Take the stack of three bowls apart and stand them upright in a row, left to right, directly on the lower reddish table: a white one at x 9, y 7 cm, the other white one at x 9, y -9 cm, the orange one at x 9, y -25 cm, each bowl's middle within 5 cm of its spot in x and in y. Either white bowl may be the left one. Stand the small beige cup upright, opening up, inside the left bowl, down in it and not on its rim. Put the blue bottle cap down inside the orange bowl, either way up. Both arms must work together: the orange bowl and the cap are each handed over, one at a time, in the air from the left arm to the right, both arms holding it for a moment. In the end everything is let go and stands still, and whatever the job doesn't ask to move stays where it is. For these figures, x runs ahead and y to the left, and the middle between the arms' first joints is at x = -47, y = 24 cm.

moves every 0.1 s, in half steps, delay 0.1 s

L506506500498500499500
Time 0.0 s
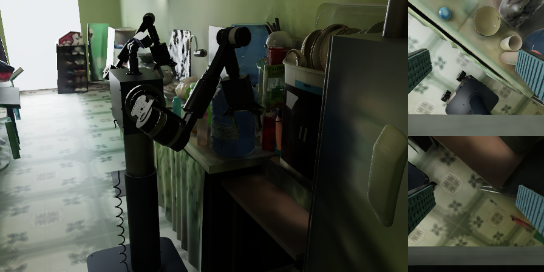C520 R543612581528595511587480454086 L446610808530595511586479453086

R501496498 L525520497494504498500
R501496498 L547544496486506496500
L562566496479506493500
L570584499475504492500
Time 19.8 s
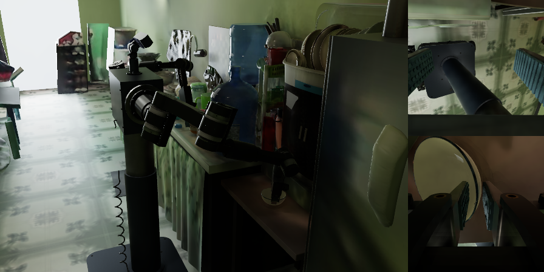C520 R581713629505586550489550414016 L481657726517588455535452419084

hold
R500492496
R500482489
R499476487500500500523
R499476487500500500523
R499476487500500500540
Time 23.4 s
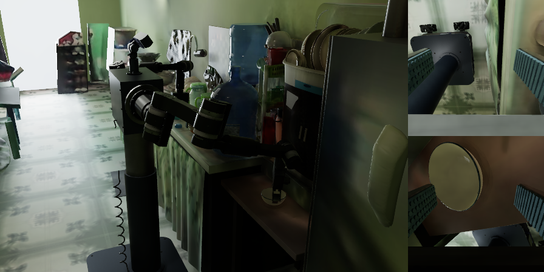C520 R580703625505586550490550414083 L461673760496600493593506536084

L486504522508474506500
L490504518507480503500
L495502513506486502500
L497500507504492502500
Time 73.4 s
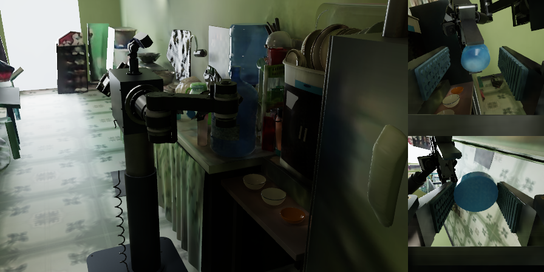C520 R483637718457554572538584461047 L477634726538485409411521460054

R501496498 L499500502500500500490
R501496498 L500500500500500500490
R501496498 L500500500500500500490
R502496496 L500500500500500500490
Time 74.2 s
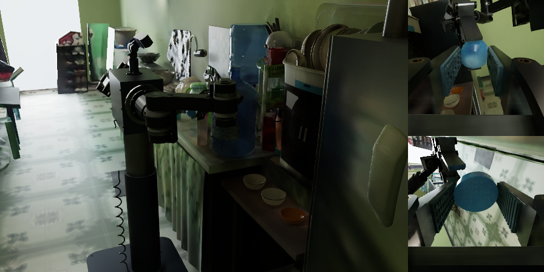C520 R483635717457554572538584461047 L477634726538485409411521460030

hold
R506502500499502502500
R524510499496508505500
R547520496491514507500
R573528492487520510500
R594538488483528515500
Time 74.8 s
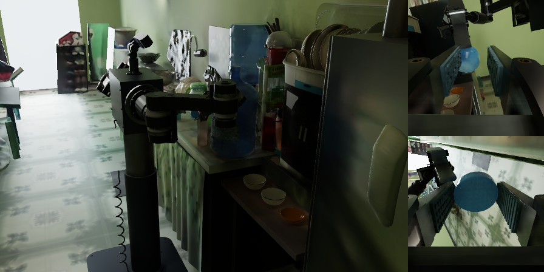C520 R490638716459555573532583454047 L477634726538485409411521460030

R613548480478536517500
R628558469474540520500
R642566458474544521500
R652574443473550523500
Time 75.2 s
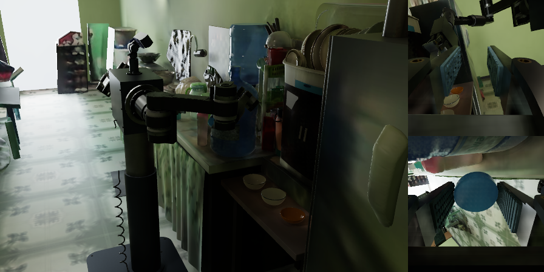C520 R514649711471563572505576435047 L477634726538485409411521460030

R655580426471556527500
R657586410471560529500
R655592394469562528500
R647594377469564528500
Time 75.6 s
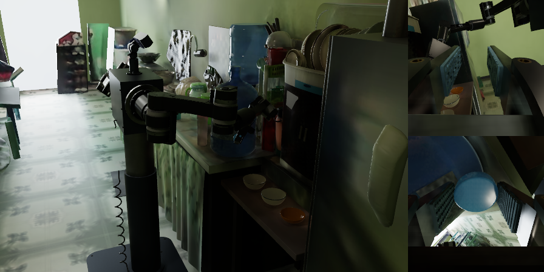C520 R547666694486574566460557428047 L477634726538485409411521460030

R638594363471564527500
R627592352471566527500
R614588342471568527500
R596582339473564523500
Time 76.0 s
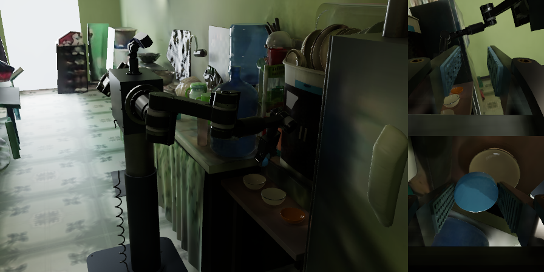C520 R575685665499586552419530449047 L477634726538485409411521460030

R582576337475562522500
R567568340476560520500
R552560350478554517500
R538550364481548514500
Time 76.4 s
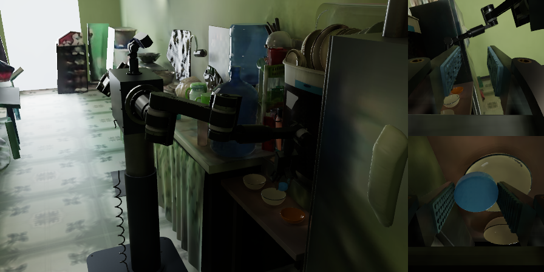C520 R591700632504594534401509488047 L477634726538485409411521460030

R526540381485542511500
R519530404487534510500
R512522429491524507500
R506512459494514504500
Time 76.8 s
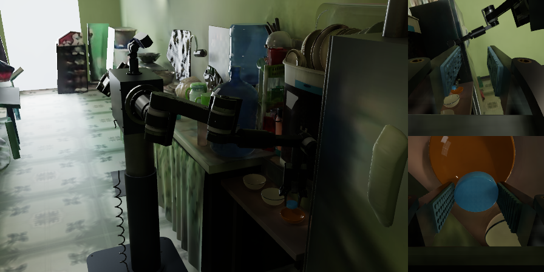C520 R596708609504597523401501516047 L477634726538485409411521460030

R502504486
hold
hold
hold
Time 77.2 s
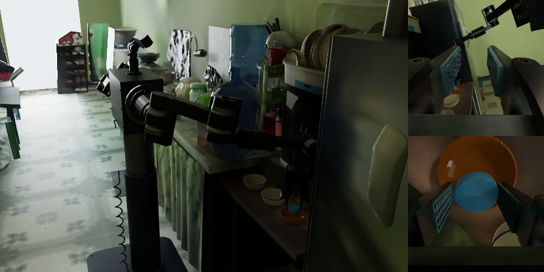C520 R597709605504598521402500520047 L477634726538485409411521460030

hold
R500512500
R498524499
R497530501
R499530502
R500516500
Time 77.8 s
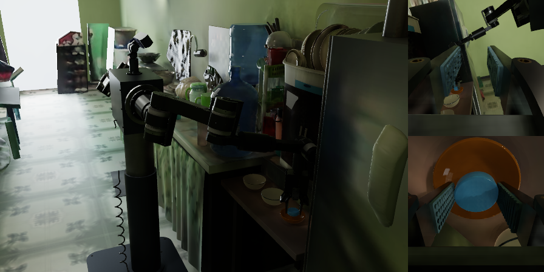C520 R596714604504598520402500521047 L477634726538485409411521460030

R500512500
R500514500
R499514502
R499512502
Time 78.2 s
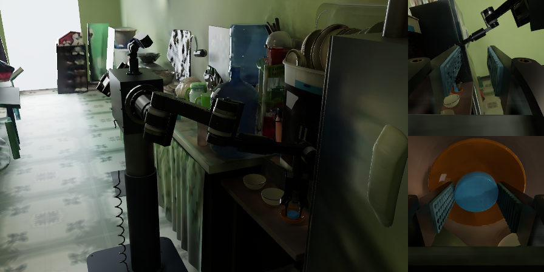C520 R596717604504598520402500521047 L477634726538485409411521460030

R500506500500498500514
R500502500500500500509
R500500500501500498507
hold
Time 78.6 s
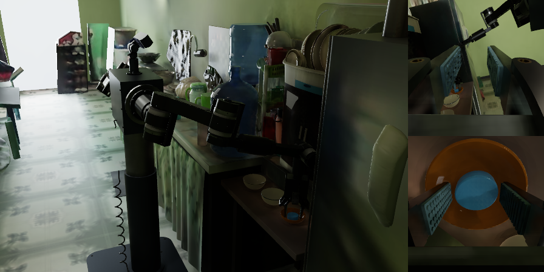C520 R596718605504598520402500520056 L477634726538485409411521460030

hold
hold
R500488500
R500476500
